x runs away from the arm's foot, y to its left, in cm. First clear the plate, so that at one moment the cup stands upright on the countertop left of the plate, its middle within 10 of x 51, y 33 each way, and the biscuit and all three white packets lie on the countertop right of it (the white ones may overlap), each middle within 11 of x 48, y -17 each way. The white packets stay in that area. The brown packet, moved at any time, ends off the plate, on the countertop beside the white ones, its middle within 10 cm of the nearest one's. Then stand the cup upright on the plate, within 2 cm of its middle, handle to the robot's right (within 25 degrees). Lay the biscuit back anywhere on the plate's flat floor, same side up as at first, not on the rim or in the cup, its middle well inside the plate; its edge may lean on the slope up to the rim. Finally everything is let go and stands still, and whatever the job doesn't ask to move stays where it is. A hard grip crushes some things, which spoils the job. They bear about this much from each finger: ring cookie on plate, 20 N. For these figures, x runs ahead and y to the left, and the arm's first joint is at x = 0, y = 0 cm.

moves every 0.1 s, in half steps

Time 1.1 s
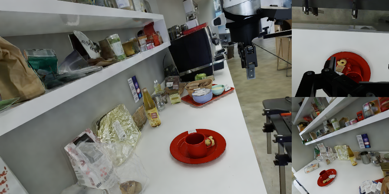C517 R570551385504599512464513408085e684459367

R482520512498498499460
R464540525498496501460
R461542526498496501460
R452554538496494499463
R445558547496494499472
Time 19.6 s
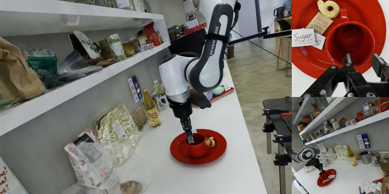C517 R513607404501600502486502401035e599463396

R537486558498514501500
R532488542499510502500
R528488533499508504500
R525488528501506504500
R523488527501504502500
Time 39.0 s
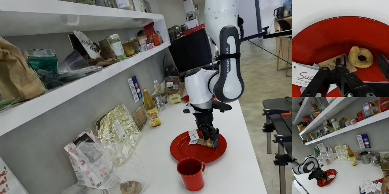C517 R535630415500600500528500404055e595469406

hold
hold
hold
hold
hold
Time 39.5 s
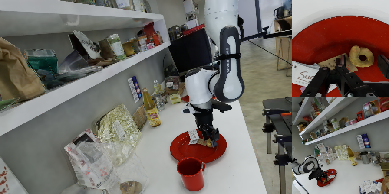C517 R535630416500600500528500404055e595470406

R502500501500500500486
R502500501500500500486
R502500501500500500487
hold
hold
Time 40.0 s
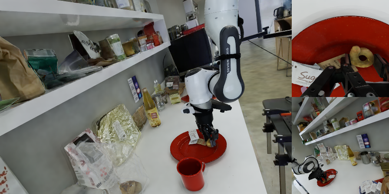C517 R535630416500600500528500404041e595469406

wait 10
R502470501
R503440503
R520432526
R538428550499502498500
R550440560
R557456570
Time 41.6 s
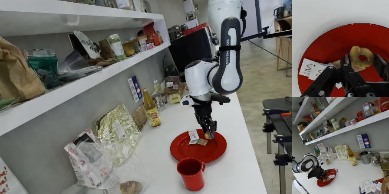C517 R537622423498600502526502403041e601465407

R559472571497500497500
R556480566
R553486563
R546486557
R538486548496500499500
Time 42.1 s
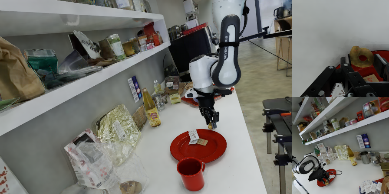C517 R546621436499600502525502403041e607463411

R532486540
R524486532
R519492522
R515496515
R512502510
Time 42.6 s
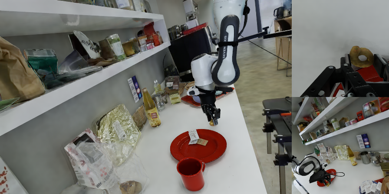C517 R551621442500600501524501403041e609463414

R510506509
R507510510
R505514512
R503512511
R500510508
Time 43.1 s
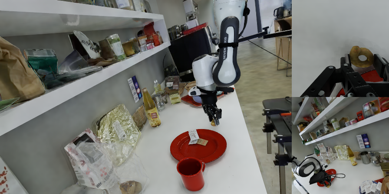C517 R553623444500600501523501403041e609464415

R496506507
R495502505
R494500507
R494500507
R494500507
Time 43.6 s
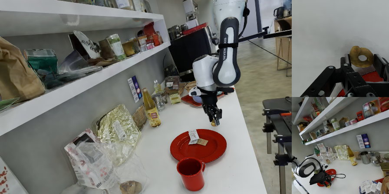C517 R553623444500600501524501403041e608464415

R495500505
R494500500
R495502496
R495502495
R497500495
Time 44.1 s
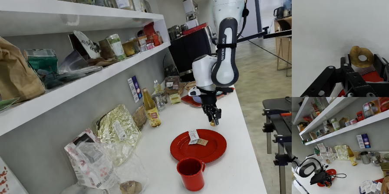C517 R552623444499600500525500403041e608464416

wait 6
R502506501
R502512501
R502516501
R502522501
R499524502
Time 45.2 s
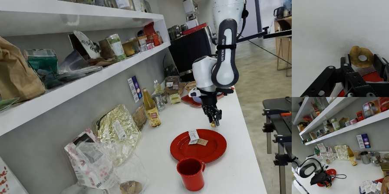C517 R552625444500600499525499403041e608465416

R499520504
R498520506
R498520508
R498522508
R498524506
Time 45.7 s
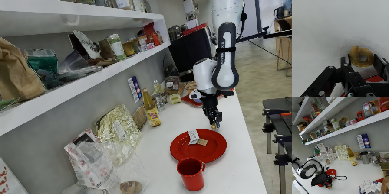C517 R552628444500600498524499403041e606467418

R496520505
R496514505
R496508505
R496506505
R498504506
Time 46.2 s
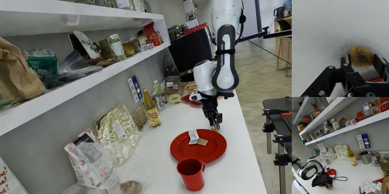C517 R552630444500600498524498403041e605469419

R499504504
R499504504
hold
hold
R500500500500502500508
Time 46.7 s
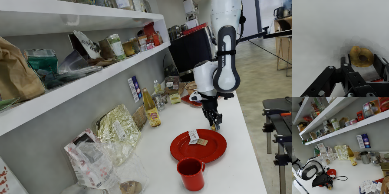C517 R552630444500600500525500403042e603469419

R500498500500502500508
R500498500500502500507
hold
R500482500502484499500
R498464499505468495500
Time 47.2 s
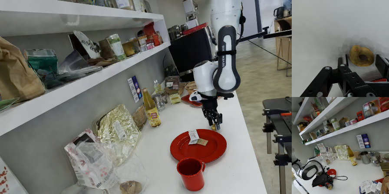C517 R552630444500600501527501404049e604469418

R493454496506456493511
R490446493507448491511
R481450486507444490509
R472456482508442488500
R463468475508442488500
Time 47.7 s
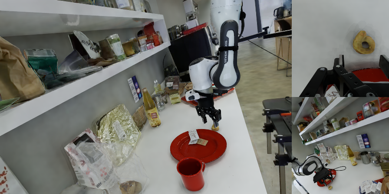C517 R547624443501600506554504416060e604466415

R458476473508442488500
R453482474508442488500
R453486476508440488500
R452490478508440488500
R450494478508442488500
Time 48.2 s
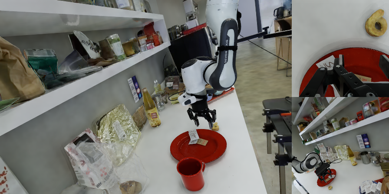C517 R537621438502599513580506440060e602466411

R448498477508442488500
R448498477508442488500
R463500485505458489500
R466500486505462489500
R470500489505464489500
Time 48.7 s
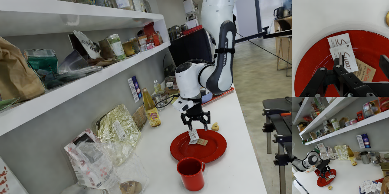C517 R528621434502598518593505464060e598468409

R472498490505464491500
R477498492503472490500
R481498493503474490500
R485498494502476492500
R483498493502476492500
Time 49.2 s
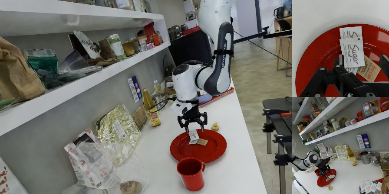C517 R524620432501598521598504478060e596469408

R486500492502478492500
R484498491502478492500
R486498492502480492500
R491498493502484492500
R497500497502488492500
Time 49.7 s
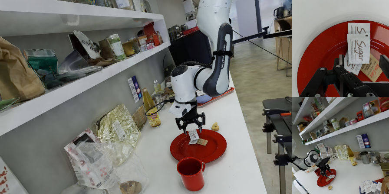C517 R521620431500597522599503487060e595470408

R501500498500492494500
R501500498500494494500
R502498499500494494500
R501498498499496496500
hold
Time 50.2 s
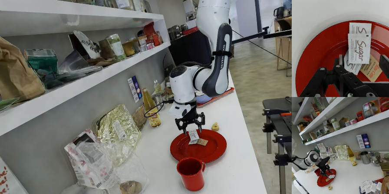C517 R521620431501597523600501491060e595470408

hold
hold
hold
hold
hold
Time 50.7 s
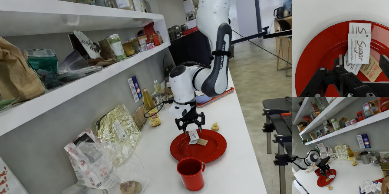C517 R521620431502597523600500491060e595470408

hold
hold
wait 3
R500506500
R501512498
R501518498501498498500
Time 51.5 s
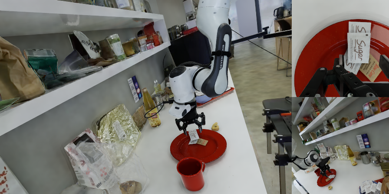C517 R521621431502598522600500490060e595470408

R499522498
R496522499
R494522498
R492516500
R491516502
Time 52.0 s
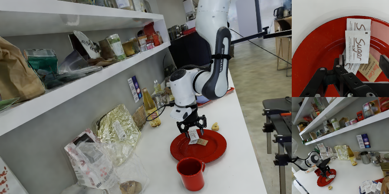C517 R522624430504598521600498490060e593472409

R491516504
R491520504
R491522504503496503500
R490522506505496504500
R490516506505496505500
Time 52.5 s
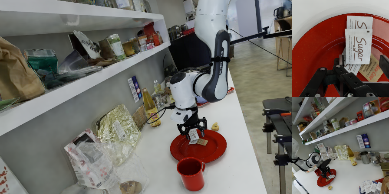C517 R522627429505598520600497491060e591474410

R490510507505498505500
R490506506505498505500
R490502507505498505500
R490502506505498505500
R490502506505498505500
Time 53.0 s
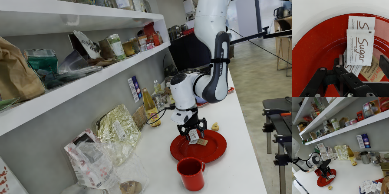C517 R522628430504598521600498492060e591475410

R493502504505500505500
R496502501
hold
hold
hold
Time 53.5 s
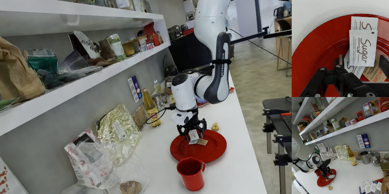C517 R521628430502597523600500492060e590475409

hold
hold
R500500500500500500460
R500500500500500500460
R500500500500500500462
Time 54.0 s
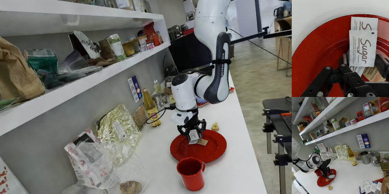C517 R521628430502597523600500492044e590475409

R500500500500500500472
R500500500500500500479
R500500500500500500480
R500500500500500500480
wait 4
R502464509494508500490
R502430515487516503490
R506428543481520503490
R517436571481518501490
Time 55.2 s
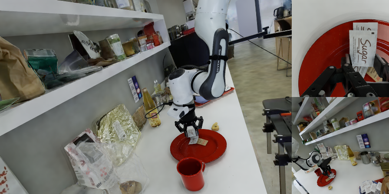C517 R519623434500598518599503484040e594473411

R529454589482516499490
R528474568484512498490
R524492563482512497490
R518500561480512496490
R514506562480512496490
